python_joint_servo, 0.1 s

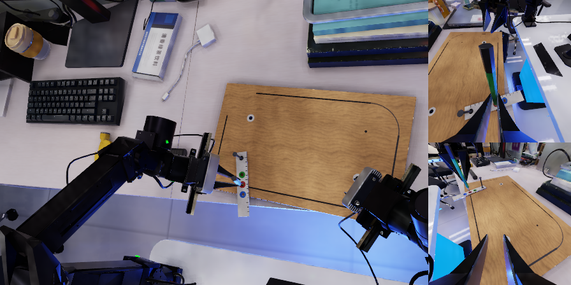R joints 22 72 15 25 -34 -20, 240 -96 72, 42 78 -47, 88 -47 1, 27. L joints -6 89 48 -45 51 88, 232 142 84, -7 -79 -61, -100 9 0, 10. Camera 156 -177 830, 18 44 -88, 14 -90 -42
right.servo_j([0.392, 1.260, 0.264, 0.434, -0.593, -0.351])
right.gripper.move(0.027)
left.servo_j([-0.098, 1.549, 0.834, -0.787, 0.897, 1.542])
left.gripper.move(0.010)

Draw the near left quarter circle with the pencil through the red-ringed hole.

right.gripper.move(0.028)
left.servo_j([-0.099, 1.548, 0.839, -0.800, 0.924, 1.554])
left.gripper.move(0.000)
